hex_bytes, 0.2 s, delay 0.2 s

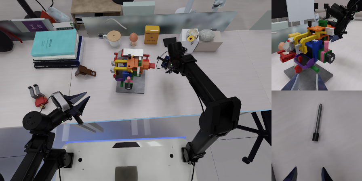R 200 674 440, 5 86 51, 90 18 -39, 31. L -198 545 204, 74 -1 67, 67 1 -74, 22. Camera 793, 1 92 39, 100 -1 0

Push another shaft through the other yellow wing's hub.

7F97E28727917E3807A748007FB801800800800BED
